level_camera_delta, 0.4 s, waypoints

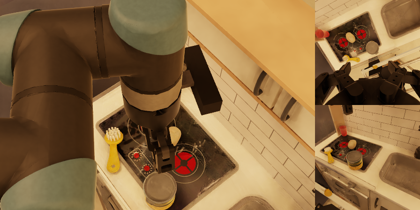R -7 582 281, 0 100 1, 27 1 -96, 85. Camera 814, 0 86 51, 100 0 0

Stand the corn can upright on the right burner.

R516654485499458500500
